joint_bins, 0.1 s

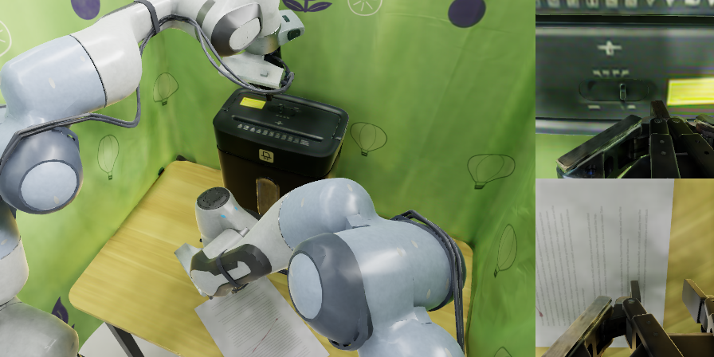R joints 4 26 42 -127 -33 143 101, 369 89 44, 1 -2 -100, 51 86 -1, 44. L joints 3 18 -26 -77 14 108 -25, 680 106 430, 27 0 -96, -3 100 -1, 0. Camera -84 -211 1001, 64 27 -72, 39 -92 0

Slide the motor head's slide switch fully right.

129 129 127 128 128 128 128 128 128 128 128 126 128 129 128 1
